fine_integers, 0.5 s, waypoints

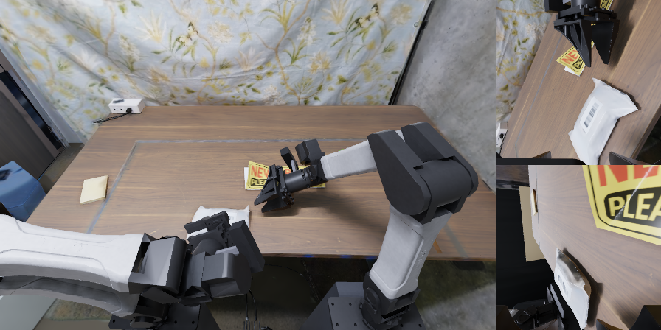R 254 1 57, -3 89 -46, 7 -46 -89, 45. L 144 126 113, 85 -21 -48, -52 -42 -74, 67. Camera -124 24 623, 69 2 -72, 2 -100 -2
25439,76,5683,-20455,-929,-137,4482,14383,12597,11305,-19545,14225,-13303,6739

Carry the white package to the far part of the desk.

24200,1646,3971,-20342,-474,595,4459,13717,13295,8735,-18078,14732,-12402,6790
